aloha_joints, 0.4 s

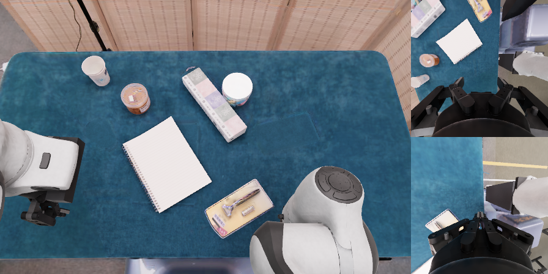R joints 2 -18 6 -170 6 136 48, 252 -211 99, -26 0 -97, -97 0 26, 1. L joints 0 -40 1 -154 0 112 45, 325 254 300, -3 0 -100, -100 -1 3, 85. Camera 253 -14 826, 34 2 -94, 6 -100 0
[0.000, -0.706, 0.013, -2.681, 0.004, 1.950, 0.784, 1.00, 0.037, -0.318, 0.105, -2.959, 0.099, 2.375, 0.836, 0.02]

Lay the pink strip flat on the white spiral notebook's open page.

[0.000, -0.706, 0.013, -2.681, 0.004, 1.950, 0.784, 1.00, 0.174, -0.357, 0.057, -2.846, 0.207, 2.280, 0.519, 0.00]
